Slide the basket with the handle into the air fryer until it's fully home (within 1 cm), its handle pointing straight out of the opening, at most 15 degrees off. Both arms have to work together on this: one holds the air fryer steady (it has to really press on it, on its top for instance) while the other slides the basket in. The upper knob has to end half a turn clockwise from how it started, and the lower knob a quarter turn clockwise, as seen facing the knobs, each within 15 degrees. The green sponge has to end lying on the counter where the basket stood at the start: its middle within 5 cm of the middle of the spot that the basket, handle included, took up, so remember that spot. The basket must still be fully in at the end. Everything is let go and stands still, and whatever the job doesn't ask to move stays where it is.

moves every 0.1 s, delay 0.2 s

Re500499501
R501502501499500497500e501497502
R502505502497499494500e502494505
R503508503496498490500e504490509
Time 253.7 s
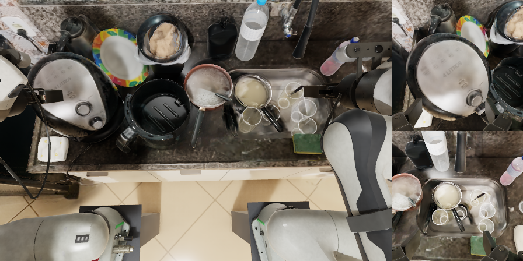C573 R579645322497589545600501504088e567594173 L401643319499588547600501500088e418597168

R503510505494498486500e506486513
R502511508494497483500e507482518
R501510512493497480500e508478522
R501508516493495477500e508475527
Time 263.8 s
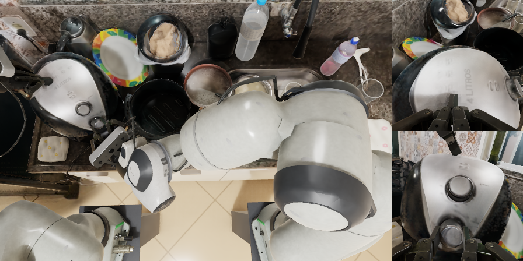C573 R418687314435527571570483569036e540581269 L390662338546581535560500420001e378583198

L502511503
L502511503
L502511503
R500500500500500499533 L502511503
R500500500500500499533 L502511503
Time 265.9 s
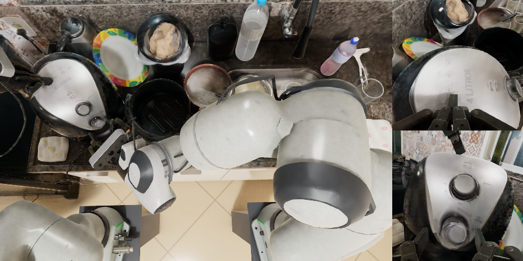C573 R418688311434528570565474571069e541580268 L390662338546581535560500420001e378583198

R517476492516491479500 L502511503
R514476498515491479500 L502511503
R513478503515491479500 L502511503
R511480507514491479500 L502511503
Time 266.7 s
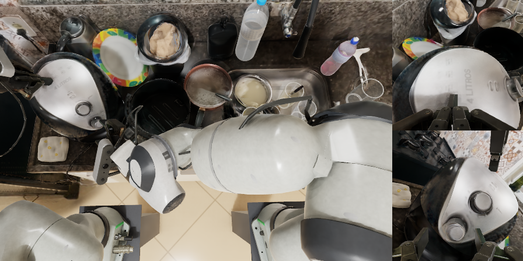C573 R421682307431539562527434571069e546573255 L390662338546581535560500420001e378583198

R498479510511490479500 L502511503
R498479509511490479500 L502511503
R497478509511489480500 L502511503
R497478508511489480500 L502511503
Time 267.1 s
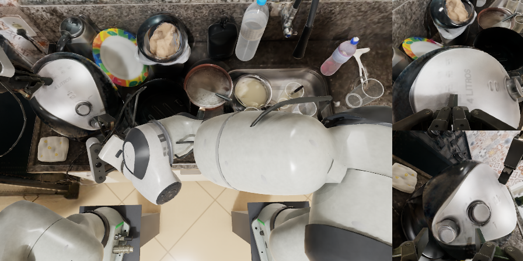C573 R421678309433547558502424564069e547573254 L390662338546581535560500420001e378583198

R496478508511489480500 L502511503
R496478507511489480500 L502511503
R495478506511488480500 L502511503
R495478505511488481500 L502511503
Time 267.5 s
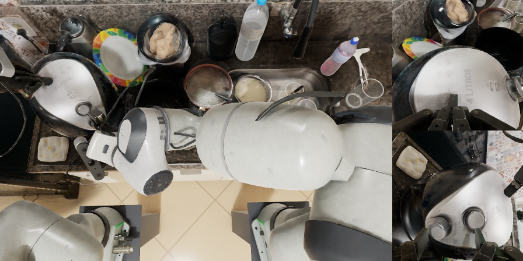C573 R420675311438556555477420555069e548573254 L390662338546581535560500420001e378583198

R496478506511488481500 L502511503
R496478506511488481500 L502511503
R497478506511488480500 L502511503
R496481507512488481500 L502511503
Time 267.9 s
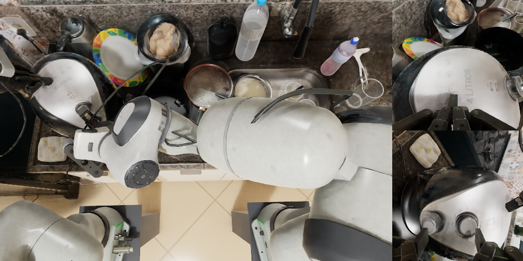C573 R419671312443563553453422542069e548572254 L390662338546581535560500420001e378583198

R496483509512488481500 L502511503
R496490511511491485500 L502511503
R496495511509493488500 L502511503
R495500510507495492500 L502511503
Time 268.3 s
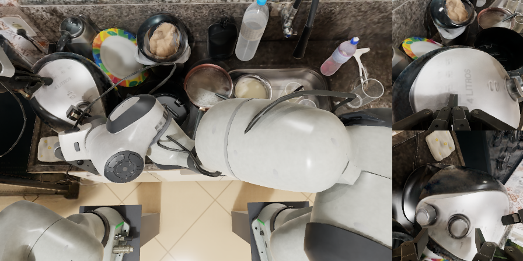C573 R417668314447567552434429525069e548572253 L390662338546581535560500420001e378583198

R493503510505496493500 L502511503
R492505510504497494500 L502511503
R490506511504497494500 L502511503
R491505510503498495500 L502511503
